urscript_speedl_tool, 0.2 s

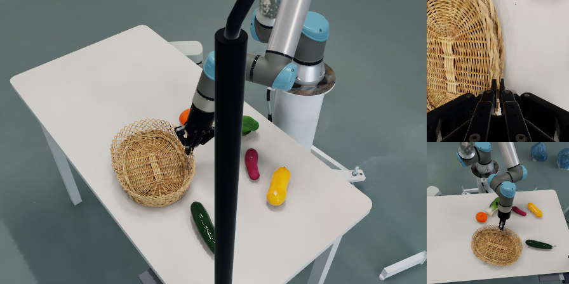R -73 960 872, -30 95 -11, 89 32 33, 6. Camera 1012, 0 73 69, 100 0 0

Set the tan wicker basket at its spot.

speedl(in_tool([0.004, 0.007, -0.031, 0.00, 0.00, 0.00]), a=5)
rq_move(115)
